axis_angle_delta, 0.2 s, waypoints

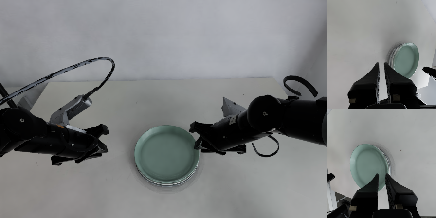R 293 -79 86, 27 44 -86, -10 -87 -48, 18. L 278 178 92, 38 -35 -85, 28 -84 47, 15. Camera 10 9 507, 71 2 -71, 1 -100 -2

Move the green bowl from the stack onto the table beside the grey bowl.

right position: -0.1 -0.4 -2.0; rotation: -0.45 0.88 -0.16 3.3; gripper: 1.7
left position: 0.0 0.0 0.0; rotation: -0.74 0.35 0.57 0.1; gripper: 1.4
